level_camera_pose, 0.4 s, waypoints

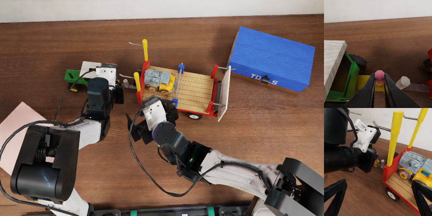R -51 727 279, -51 34 79, 84 0 54, 99. L -162 816 419, 7 50 86, 100 -1 -8, 13. Camera 898, 0 93 36, 100 0 0
R487682320449534579584500554099 L460704355507550586600499492013

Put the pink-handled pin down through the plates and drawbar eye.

L459706355507550587600500493006
